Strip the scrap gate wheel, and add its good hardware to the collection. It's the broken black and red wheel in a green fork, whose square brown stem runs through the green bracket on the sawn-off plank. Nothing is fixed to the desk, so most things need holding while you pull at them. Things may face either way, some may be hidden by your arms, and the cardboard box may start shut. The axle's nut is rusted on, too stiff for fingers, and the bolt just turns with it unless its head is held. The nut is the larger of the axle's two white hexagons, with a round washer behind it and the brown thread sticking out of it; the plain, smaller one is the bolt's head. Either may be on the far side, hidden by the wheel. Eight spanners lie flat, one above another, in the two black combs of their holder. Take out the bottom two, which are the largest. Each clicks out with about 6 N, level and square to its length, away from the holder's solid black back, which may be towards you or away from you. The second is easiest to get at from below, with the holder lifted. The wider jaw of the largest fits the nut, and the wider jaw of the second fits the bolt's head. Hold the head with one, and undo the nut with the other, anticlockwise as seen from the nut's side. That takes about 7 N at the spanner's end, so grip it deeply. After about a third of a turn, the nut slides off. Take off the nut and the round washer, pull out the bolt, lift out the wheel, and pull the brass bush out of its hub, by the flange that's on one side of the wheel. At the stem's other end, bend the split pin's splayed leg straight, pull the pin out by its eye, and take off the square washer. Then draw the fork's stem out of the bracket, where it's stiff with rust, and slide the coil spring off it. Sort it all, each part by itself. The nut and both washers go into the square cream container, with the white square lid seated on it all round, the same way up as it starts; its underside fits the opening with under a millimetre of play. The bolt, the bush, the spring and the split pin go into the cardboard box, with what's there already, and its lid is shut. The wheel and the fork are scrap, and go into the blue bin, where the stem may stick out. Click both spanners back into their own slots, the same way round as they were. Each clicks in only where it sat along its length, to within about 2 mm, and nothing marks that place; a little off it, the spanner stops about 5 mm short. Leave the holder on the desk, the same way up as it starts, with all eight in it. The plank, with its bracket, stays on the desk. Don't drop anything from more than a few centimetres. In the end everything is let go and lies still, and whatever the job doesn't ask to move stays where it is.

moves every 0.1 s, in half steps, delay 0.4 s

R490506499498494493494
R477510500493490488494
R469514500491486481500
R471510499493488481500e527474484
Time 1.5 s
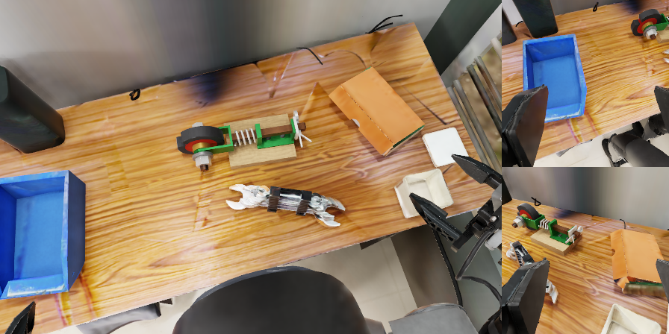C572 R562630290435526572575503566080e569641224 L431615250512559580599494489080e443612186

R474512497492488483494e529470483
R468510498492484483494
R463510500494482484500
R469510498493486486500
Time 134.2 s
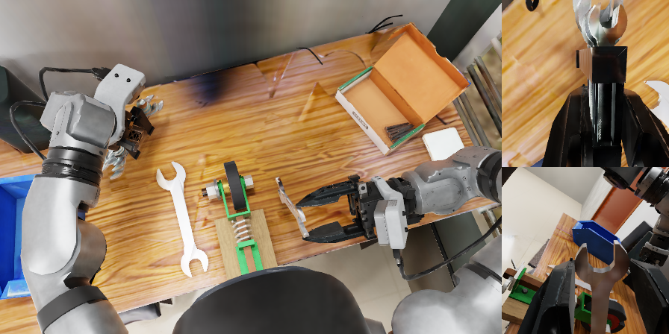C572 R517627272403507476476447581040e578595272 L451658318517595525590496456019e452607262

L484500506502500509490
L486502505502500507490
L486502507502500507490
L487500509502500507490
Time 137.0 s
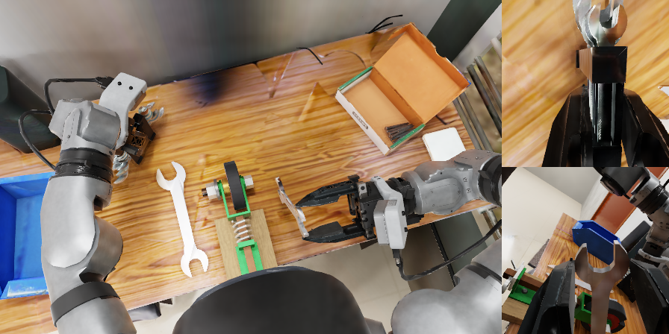C572 R517627272403507476476447581040e579596271 L451665318517596524590494458019e455610264

L490486508502502507490
L488488505502500507490
L486486507502502507490
L490486508502502507490
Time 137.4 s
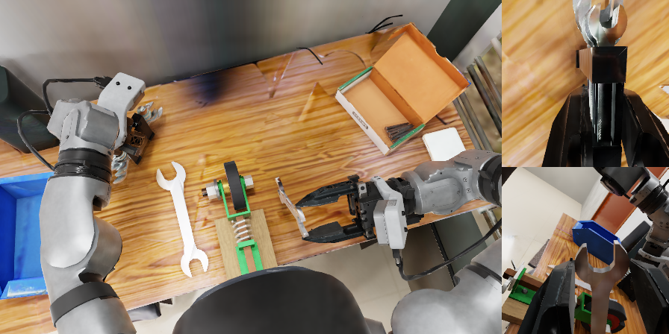C572 R517627272403507476476447581040e579596271 L451665318517596524590495458019e455610264

L486488507502500507490
L486486507502502509490
L488486507502502507490
L486486507504502509490
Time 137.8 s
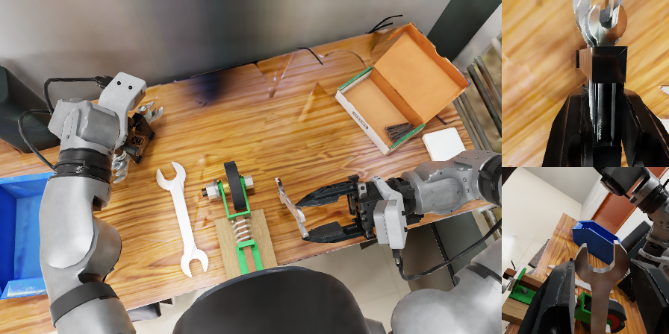C572 R517627272403507476476447581040e579596271 L451665318517596524590495458019e455610264

L487484509504502509490
L490484508502502507490
L488488505502502507490
L486486507502502507490
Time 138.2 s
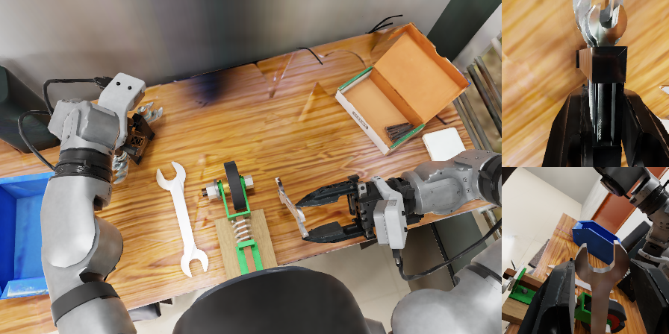C572 R517627272403507476476447581040e579596271 L450665318517596524591494458019e455610264

L490484508504504507490
L486492507502502509490
L486496507502502509490
L483500508502500509490
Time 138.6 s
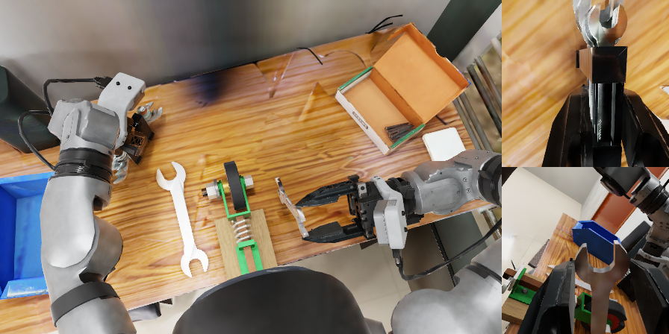C572 R517627272403507476476447581040e579596271 L451665318516596524591495458019e455610264

L481502507504502509490
L482504506502502509490
L482502506502502509490
L500500500500500500490
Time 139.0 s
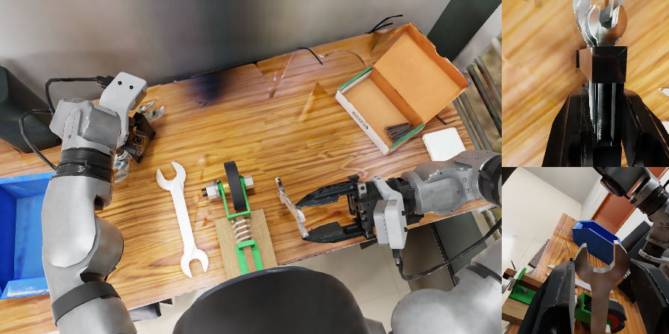C572 R517627272403507476476447581040e579596271 L451665318516596525590495458019e455610264

L500500500
hold
hold
hold
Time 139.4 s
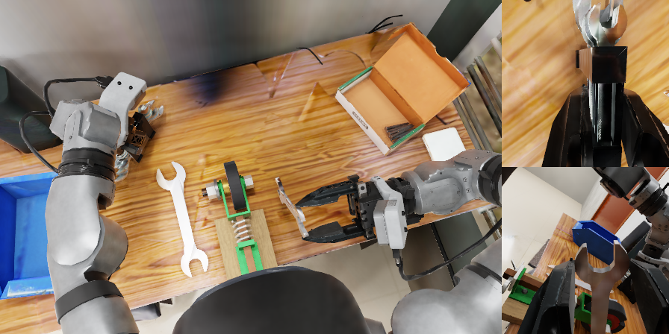C572 R517627272403507476476447581040e579596271 L450666319517595526590495458019e456611264

L496500499499502504526
L496500499499502504526
L496500499499502504521
L492498498
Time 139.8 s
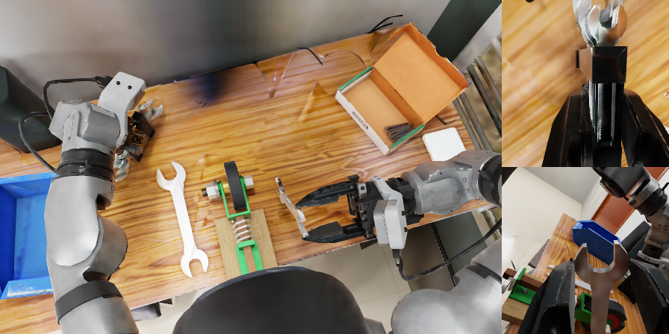C572 R517627272403507476476447581040e579596271 L450666319517595526591495458019e456611264

L492498498
L492498498
L488498499498500506500
L488498499498500506500
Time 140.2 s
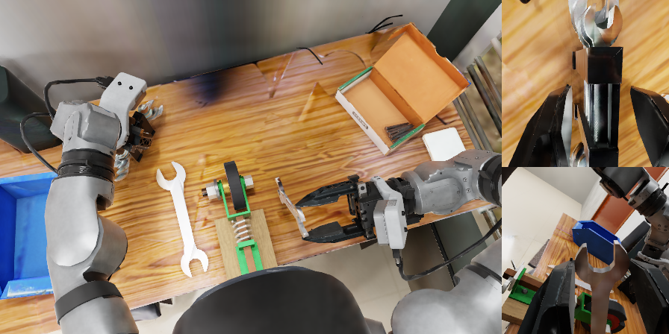C572 R517627272403507476476447581040e579596271 L451666319518595526591494458043e456611264

L488498499498500506500
L489496501500502506500
L489496501500502506500
L489496501500502506500
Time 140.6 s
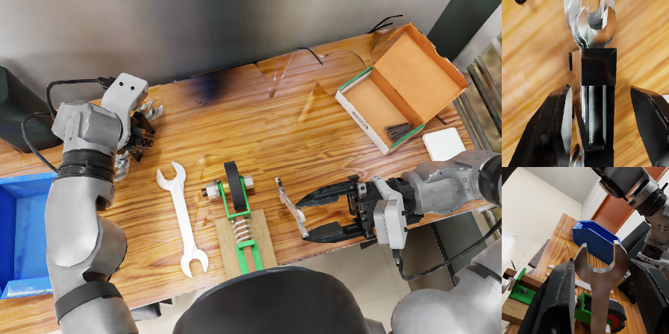C572 R517627272403507476476447581040e579596271 L452666319519595526590493458043e456611264

L490498499498500506500
L490498499498500506500
L488498499498500506500
L489496501500502506500
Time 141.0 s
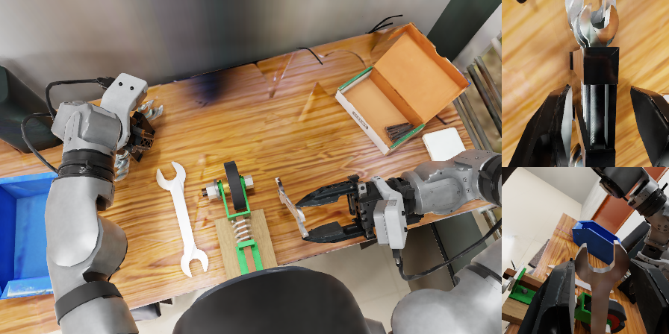C572 R517627272403507476476447581040e579596271 L452666319519595526590493458043e456611264

L489496501500502506500
L489496501500502506500
L488496499498502506500
L488496499498502506500
